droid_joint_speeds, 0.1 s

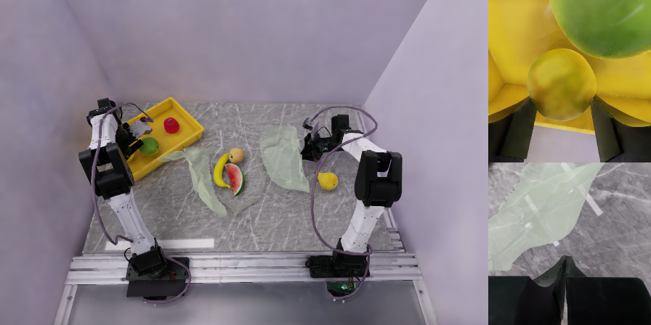R joints -4 116 78 -32 -49 -43, 419 -216 65, 27 74 -61, 81 -52 -27, 0. L joints 21 130 111 -60 2 70, 434 503 62, 19 3 -98, -74 -65 -16, 61. Camera -145 56 970, 51 -4 -86, -2 -100 4

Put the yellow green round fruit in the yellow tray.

[0.00, 0.00, 0.00, 0.00, 0.00, 0.00, 1.00, 0.00, -0.04, -0.06, 0.04, 0.00, 0.01, 0.47]
